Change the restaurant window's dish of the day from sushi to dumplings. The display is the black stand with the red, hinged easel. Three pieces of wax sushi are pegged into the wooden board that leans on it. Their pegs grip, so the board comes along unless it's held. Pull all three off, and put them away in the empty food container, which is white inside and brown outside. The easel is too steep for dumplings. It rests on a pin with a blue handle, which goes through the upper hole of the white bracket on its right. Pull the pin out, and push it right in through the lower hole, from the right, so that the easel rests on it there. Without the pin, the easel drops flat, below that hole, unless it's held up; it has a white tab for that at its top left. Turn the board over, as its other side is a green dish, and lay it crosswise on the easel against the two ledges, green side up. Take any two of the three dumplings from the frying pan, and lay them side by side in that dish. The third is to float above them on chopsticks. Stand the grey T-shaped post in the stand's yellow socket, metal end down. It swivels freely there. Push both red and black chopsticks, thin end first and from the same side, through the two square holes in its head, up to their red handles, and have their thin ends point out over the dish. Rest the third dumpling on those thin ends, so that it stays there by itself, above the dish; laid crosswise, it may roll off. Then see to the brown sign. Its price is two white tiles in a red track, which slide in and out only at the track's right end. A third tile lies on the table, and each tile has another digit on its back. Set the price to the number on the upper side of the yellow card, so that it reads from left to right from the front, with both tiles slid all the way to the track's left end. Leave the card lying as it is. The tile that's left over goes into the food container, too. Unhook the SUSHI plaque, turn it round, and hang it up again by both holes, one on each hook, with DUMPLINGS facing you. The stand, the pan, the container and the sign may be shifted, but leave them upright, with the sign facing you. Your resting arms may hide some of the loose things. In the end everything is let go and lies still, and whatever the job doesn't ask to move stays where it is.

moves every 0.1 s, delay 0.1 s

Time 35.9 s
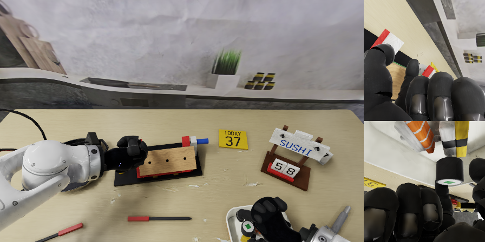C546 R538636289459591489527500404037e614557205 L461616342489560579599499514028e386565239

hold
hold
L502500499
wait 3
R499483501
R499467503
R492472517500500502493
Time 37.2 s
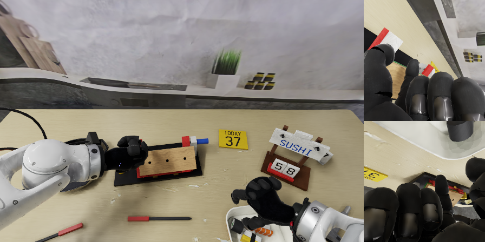C546 R532627302453587487523498403026e610564210 L461616342489560579599499514028e386565239

R487501536498503504500
R491500524499502502500
R491499524499502503492
R489502529498502504492
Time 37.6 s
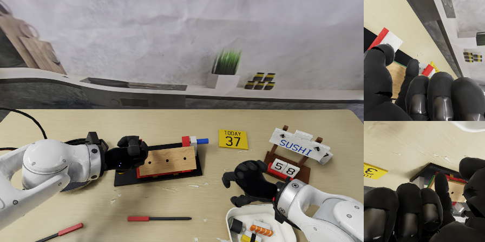C546 R528628311450585486521496402020e604573216 L461616342490560579599499514028e386565239

R487501535498502504500
R492500524499502502500
R491500524499502503493
R488502529498502504493
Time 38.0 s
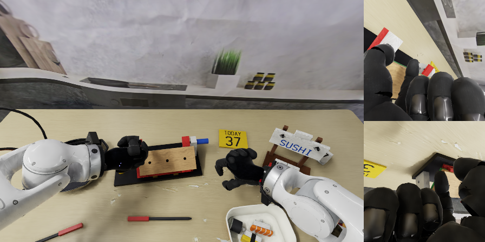C546 R524629322445582486518495402012e597579223 L461616342490560579599499514028e386565239

R486501535498502504500
R492500524498502502500
R492501523498502503500
R488503529498502504500
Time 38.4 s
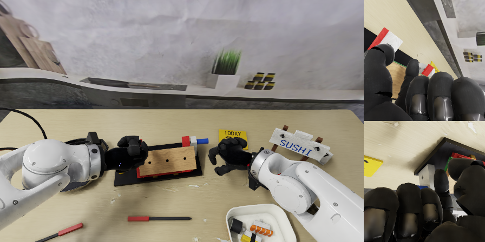C546 R519630333441579485516493401009e589582232 L461616342490560579599499514028e386565239

R485502534498503504500
R492500523499502502500
R492510511499501501492
R490521505499500501492
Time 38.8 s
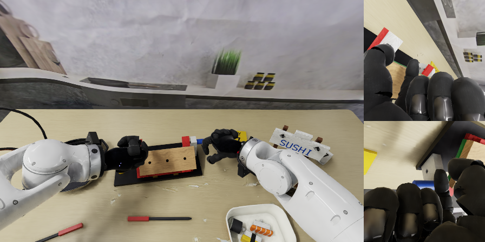C546 R514632343437577485513492401000e582584239 L461616342490560579599499514028e386565239

R487515501
R491505500
R491498501
R490498500
